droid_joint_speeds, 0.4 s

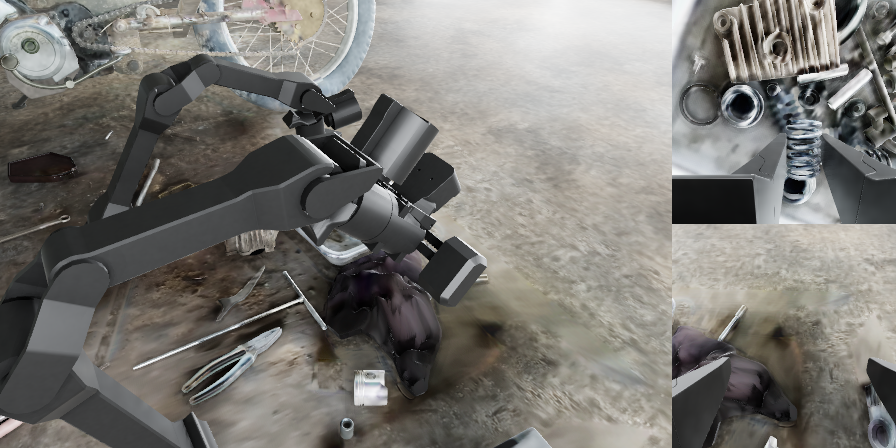R joints 1 71 75 -45 0 1, 356 -241 279, 75 2 -67, 2 -100 -1, 86. L joints -4 123 100 -58 -6 -35, 449 238 60, 16 9 -98, 52 -85 0, 18. Camera 18 -579 673, 40 69 -61, 87 -50 0

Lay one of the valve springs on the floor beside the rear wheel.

[0.00, 0.00, 0.00, 0.00, 0.00, 0.00, 0.00, 0.03, -0.01, 0.08, -0.09, 0.00, -0.01, 0.87]
